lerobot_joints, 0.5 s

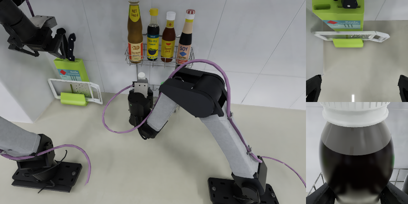R joints 61 134 61 72 61 -1, 365 47 114, 100 1 0, 1 -100 3, 48. L joints 12 75 91 -80 5 12, 273 352 304, 45 1 -90, -1 -100 -1, 90. Camera -170 -30 548, 72 4 -69, 9 -100 4
{"right_j1.pos": 61.2, "right_j2.pos": 133.8, "right_j3.pos": 61.0, "right_j4.pos": 72.5, "right_j5.pos": 60.7, "right_j6.pos": -1.2, "right_grip.pos": 54, "left_j1.pos": 11.9, "left_j2.pos": 74.9, "left_j3.pos": 90.9, "left_j4.pos": -80.0, "left_j5.pos": 5.0, "left_j6.pos": 11.5, "left_grip.pos": 100}

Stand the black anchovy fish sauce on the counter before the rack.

{"right_j1.pos": 61.2, "right_j2.pos": 133.1, "right_j3.pos": 60.8, "right_j4.pos": 72.4, "right_j5.pos": 60.2, "right_j6.pos": -1.1, "right_grip.pos": 35, "left_j1.pos": 11.9, "left_j2.pos": 74.9, "left_j3.pos": 90.9, "left_j4.pos": -80.0, "left_j5.pos": 5.0, "left_j6.pos": 11.5, "left_grip.pos": 100}
